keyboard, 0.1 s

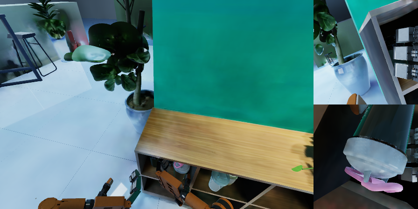R 156 825 381, 79 10 60, 50 47 -73, 79, tips -131 -43 140, -181 -132 131, -160 -163 127, -134 -188 114. L -218 788 317, -26 2 97, 90 -37 25, 81, tips -133 51 135, -174 143 126, -149 171 125, -122 196 113. Base. Camera 935, 0 63 77, 100 0 0

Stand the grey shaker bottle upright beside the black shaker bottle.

R> d2 s4 z2 index 2 1 1 middle 2 2 1 ring 1 1 0 L> x1
